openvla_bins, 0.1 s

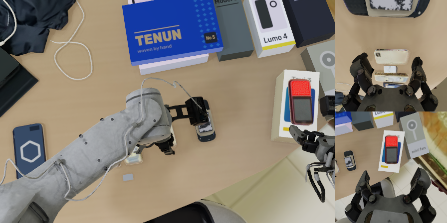R 344 36 767, 1 -47 88, 100 1 -1, 119. L -7 56 910, 15 19 97, 25 94 -22, 107. Camera 910, 0 -24 -97

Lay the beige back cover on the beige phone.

128 128 128 128 128 128 255 127 128 128 127 128 128 154
